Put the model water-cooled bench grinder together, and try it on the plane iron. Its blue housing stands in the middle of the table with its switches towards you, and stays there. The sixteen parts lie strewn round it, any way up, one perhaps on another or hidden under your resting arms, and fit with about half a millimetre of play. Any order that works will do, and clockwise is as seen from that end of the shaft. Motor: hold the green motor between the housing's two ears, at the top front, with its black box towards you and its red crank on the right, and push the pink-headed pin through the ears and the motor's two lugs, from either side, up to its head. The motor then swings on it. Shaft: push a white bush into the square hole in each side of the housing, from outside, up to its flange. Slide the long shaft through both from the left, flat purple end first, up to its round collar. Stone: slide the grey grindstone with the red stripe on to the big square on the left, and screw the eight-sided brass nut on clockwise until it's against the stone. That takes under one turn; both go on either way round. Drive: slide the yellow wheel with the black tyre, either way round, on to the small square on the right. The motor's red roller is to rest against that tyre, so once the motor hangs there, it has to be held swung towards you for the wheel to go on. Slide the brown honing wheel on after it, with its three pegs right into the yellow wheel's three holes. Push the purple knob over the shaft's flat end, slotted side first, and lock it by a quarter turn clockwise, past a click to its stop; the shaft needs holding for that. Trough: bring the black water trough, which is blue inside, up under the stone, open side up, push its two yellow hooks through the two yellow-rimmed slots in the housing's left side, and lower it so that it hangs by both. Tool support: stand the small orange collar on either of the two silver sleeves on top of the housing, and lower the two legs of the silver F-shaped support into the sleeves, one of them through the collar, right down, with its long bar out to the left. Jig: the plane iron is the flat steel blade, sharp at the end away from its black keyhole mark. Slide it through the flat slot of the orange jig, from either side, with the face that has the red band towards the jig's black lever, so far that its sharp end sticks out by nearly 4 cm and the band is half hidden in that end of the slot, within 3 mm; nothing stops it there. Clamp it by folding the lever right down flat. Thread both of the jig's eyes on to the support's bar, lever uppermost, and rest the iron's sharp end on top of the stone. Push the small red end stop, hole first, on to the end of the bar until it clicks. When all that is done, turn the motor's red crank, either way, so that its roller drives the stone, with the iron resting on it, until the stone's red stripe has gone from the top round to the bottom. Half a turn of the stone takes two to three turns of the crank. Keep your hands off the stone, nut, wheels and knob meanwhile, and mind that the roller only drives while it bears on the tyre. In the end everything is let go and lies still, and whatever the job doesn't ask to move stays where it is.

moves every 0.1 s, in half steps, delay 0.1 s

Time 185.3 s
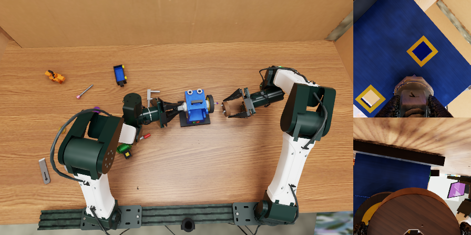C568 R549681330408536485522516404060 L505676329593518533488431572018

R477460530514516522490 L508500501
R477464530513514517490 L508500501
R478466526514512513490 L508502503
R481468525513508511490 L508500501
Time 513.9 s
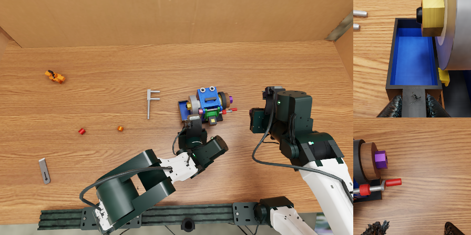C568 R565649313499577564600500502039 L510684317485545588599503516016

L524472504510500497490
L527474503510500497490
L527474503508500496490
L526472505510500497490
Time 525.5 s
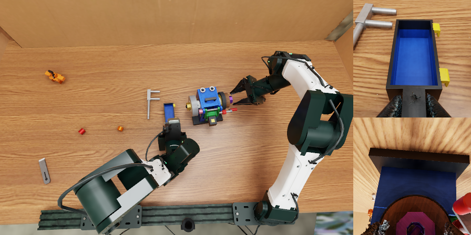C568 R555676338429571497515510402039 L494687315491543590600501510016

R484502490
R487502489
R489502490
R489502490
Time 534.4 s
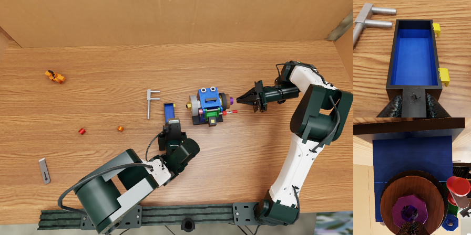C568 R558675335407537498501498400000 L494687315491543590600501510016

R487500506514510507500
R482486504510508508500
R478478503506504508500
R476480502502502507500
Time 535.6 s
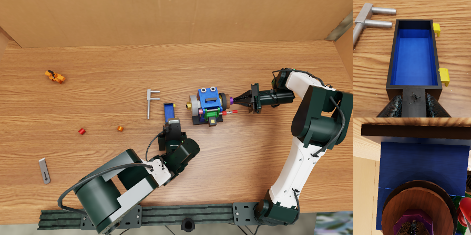C568 R555677336407535506496508400000 L494687315491543590600501510016

R428482482494496511500
R421482479492494512500
R413480476489492513500
R408480473488490515500
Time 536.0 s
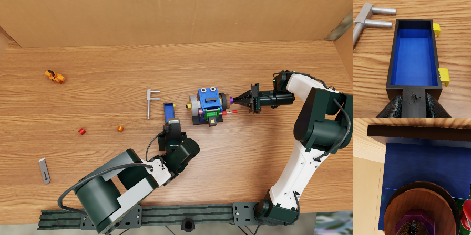C568 R554677336408537511493510401000 L494687315491543590600501510016

R404480471490488518500
R402480471489488520500
R403480469489488520500
R403480469489488520500
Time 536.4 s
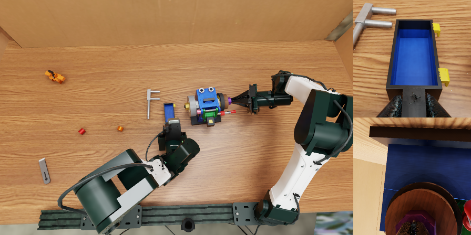C568 R552677336409539513491511401000 L494687315491543590600501510016

R402480466488486521500
R405478468487484521500
R412478468488484521500
R417478470491484520500
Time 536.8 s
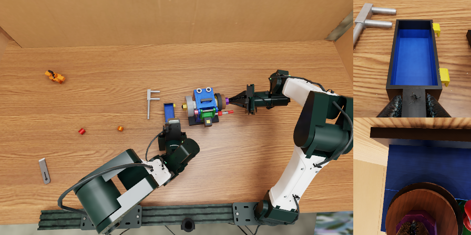C568 R550677336409539513490510401000 L494687315491543590600501510016

R419480470491486520500
R419478470493484521500
R419478470493484521500
R419478470493484521500
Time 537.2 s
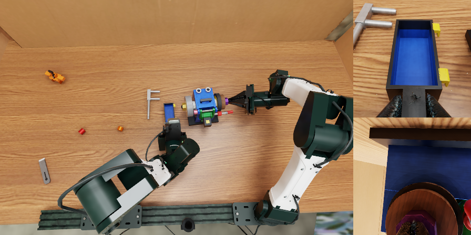C568 R550677336409539513490509401000 L494687315491543590600501510016

R419478470493484521500
R419478470493484521500
R419478470493484521500
R419480470493484521500
R419478470493484521500
R419478470493484521500
R500500500500500500500
hold
R494498498
R494500498
R501496498499496504500
R505492498496492507500
R506492500498488512500
R506494502503486516500
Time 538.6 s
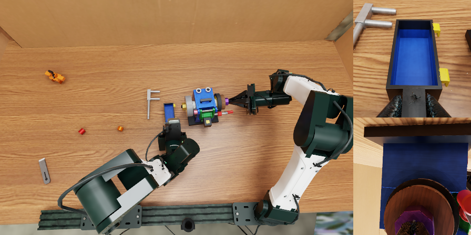C568 R551675334409540509491503400000 L494687315491543590600501510016

R493500508510488514500
R482504511515490512500
R476502509511494510500
R468502506505496510500
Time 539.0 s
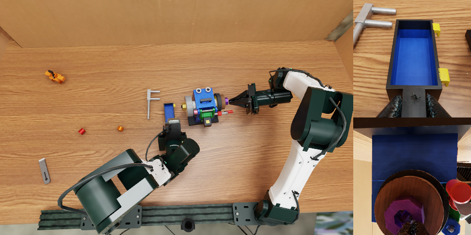C568 R551674334407536504497502400000 L494687315491543590600501510016

R463500504502496511500
R455500501502494513500
R446498498501494515500
R438496496501494515500
R431494491499494516500
R424490487499492516500
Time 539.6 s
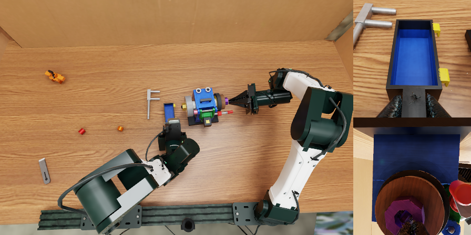C568 R551674334406535505496504400000 L494687315491543590600501510016

R417490484497490516500
R410488480496488518500
R405486476494486517500
R400486472494486519500
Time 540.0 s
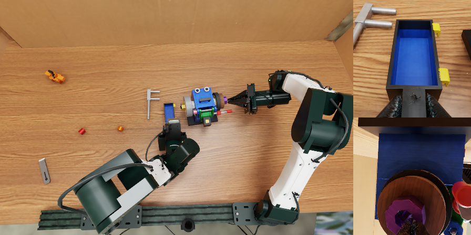C568 R549674335406534508494507400000 L494687315491543590600501510016

R399486467492486518500
R400484464489484520500
R403484462487484519500
R407482464490484518500
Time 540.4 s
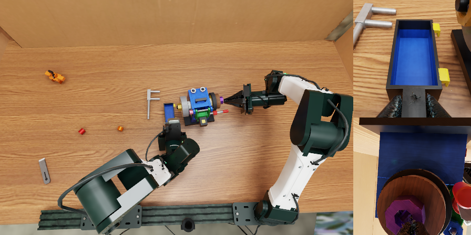C568 R545674334406533508494508400000 L494687315491543590600501510016

R411482465492484518500
R411480465492484518500
R414480466494484519500
R418480468492484516500
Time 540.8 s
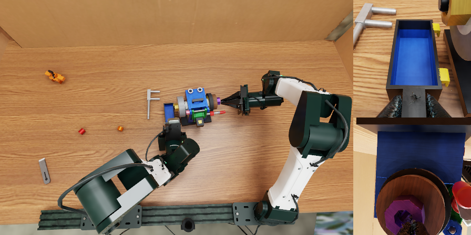C568 R543674334406532508494507400000 L494687315491543590600501510016

R424480470494484517500
R428480471494484517500
R429480472496484518500
R429480472497484516500
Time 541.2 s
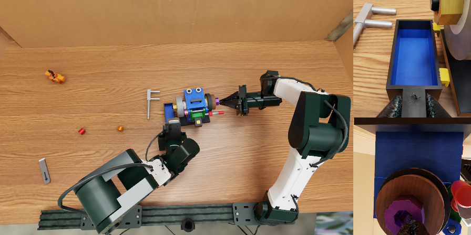C568 R542674333406532508494505400000 L494687315491543590600501510016

R429480472497484516500
R429480472496484518500
R429480472496484518500
R429480472497484516500
R429480472497484516500
R429480472497484516500
R429480472497484516500
R429482472497484516500
R500500500500500500500
hold
R494500498
R494500498
R504498499 L504502499
R514498503 L508504501503498499490
R521500507 L510506501503496497490
R526506515509500499500 L509504505506492496490
R543508517507502498500 L509496505508494496490
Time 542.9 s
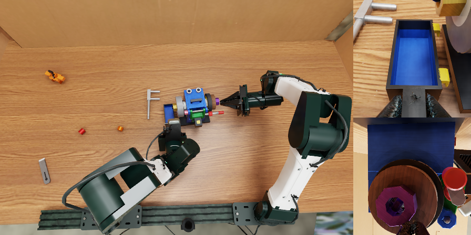C568 R542672332405532505495502400000 L494689315490544589599502510016

R554506516 L506492506508494496490
R555506519507500498500 L505492504505496498490
R539512516511498498500 L505492504505496498490
R533516514512498496500 L505492504505498498490
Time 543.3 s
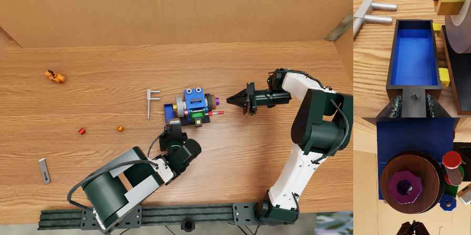C568 R548670333405531506494501400000 L494689316489543590599501512016

R530516510508498496500 L505494504
R532514511 L503494503
R532516511 L502496501
R531516509
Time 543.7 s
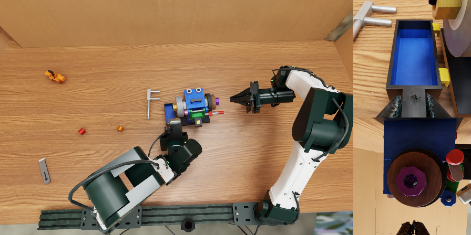C568 R551669334405531506494503400000 L495689316488542590599501513016

R531516509
R531516509
R526518509
R521520507
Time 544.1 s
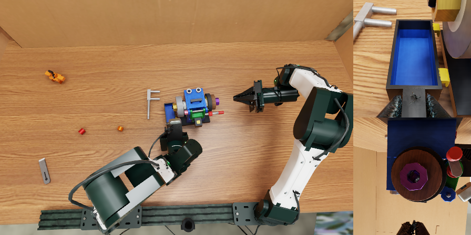C568 R554668334405531506495504400000 L495688316488541590599500513016

R515520505
R513520505
R513520505
R513520505
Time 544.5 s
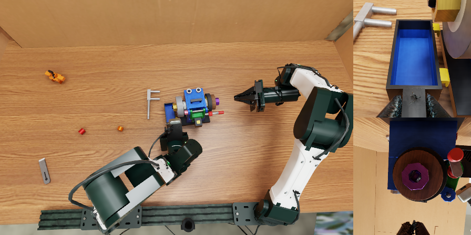C568 R554668335405531506495505400000 L495688316488541590599500513016

R511516504
R508510503
R504502501
hold
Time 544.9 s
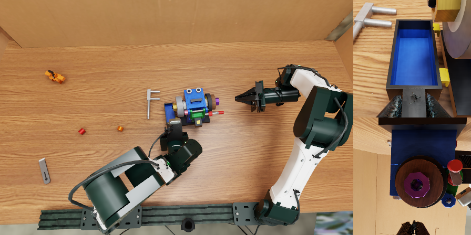C568 R556671335405532506495505400000 L495688316488541590599500513016

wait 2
L506500502
L509500503
L514500503
L512504502497498501490
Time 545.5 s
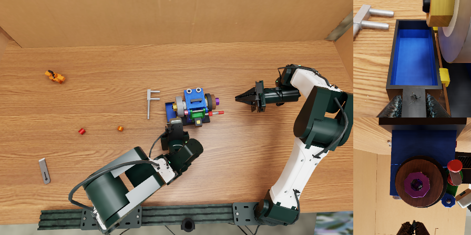C568 R556671335405532506495505400000 L496688317489541591599499513016

L511508499
L510506501
L503508499
L499508497
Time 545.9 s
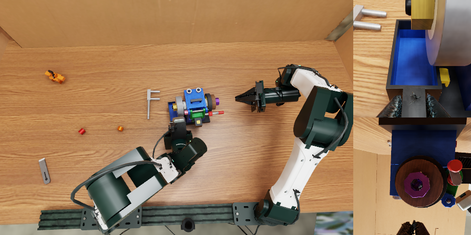C568 R556671335405532506495505400000 L499687317489541591599498513016

L494508498
L494508498
L494508498
L494508498
